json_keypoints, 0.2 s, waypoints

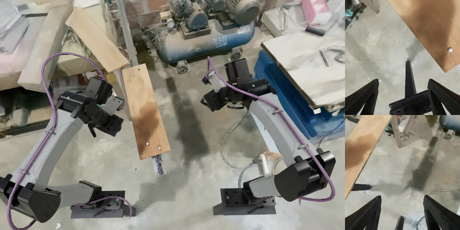R 339 -150 962, 41 45 -79, 65 -76 -9, 54. L 242 223 940, 22 -5 -97, -44 -89 -5, 63. Camera -90 -15 1625, 47 1 -88, -2 -100 -2
{"right": {"points": [289.1, -204.0, 1057.2, 314.8, -121.9, 965.7, 362.6, -178.1, 958.8]}, "left": {"points": [216.1, 229.9, 1056.9, 223.7, 186.2, 937.9, 260.7, 260.7, 942.1]}}

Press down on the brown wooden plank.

{"right": {"points": [304.5, -174.7, 1043.6, 322.9, -86.4, 958.0, 373.0, -127.3, 951.3]}, "left": {"points": [215.8, 209.1, 1045.0, 214.3, 174.2, 924.2, 252.1, 239.3, 928.4]}}
